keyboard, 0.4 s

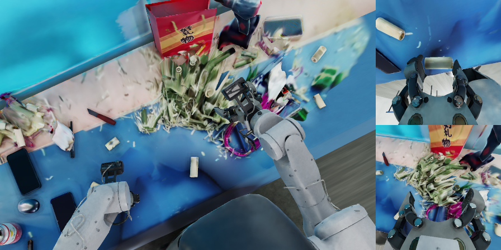R 132 1086 342, -47 59 65, 80 -1 59, 121. L -202 1222 29, 0 100 0, 99 0 16, 66. Camera 1276, 0 97 23, 100 0 0

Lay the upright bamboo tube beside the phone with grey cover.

L> a1 r2 x15
